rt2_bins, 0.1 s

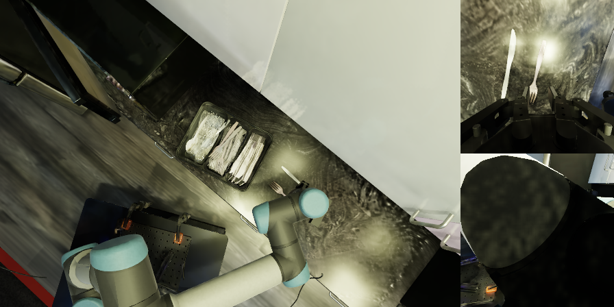R 414 -611 124, 0 1 -100, -91 42 0, 30. Camera 431 -397 1207, 11 1 -99, 9 -100 0

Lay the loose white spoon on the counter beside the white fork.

0 131 130 128 128 128 132 166
